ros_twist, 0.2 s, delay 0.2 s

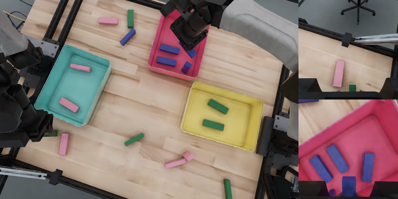R 204 -44 75, 10 21 -97, 87 -49 -2, 21. L -217 320 82, -63 -23 -74, -34 94 -1, 38. Camera -119 1 710, 16 5 -99, 31 -95 0

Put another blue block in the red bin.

right_twist: {linear: {x: 0.000, y: 0.005, z: -0.057}, angular: {x: 0.03, y: -0.01, z: -0.02}}
right_gripper: {position: 0.008}
left_twist: {linear: {x: -0.014, y: -0.011, z: -0.006}, angular: {x: -0.03, y: 0.01, z: -0.01}}
left_gripper: {position: 0.039}
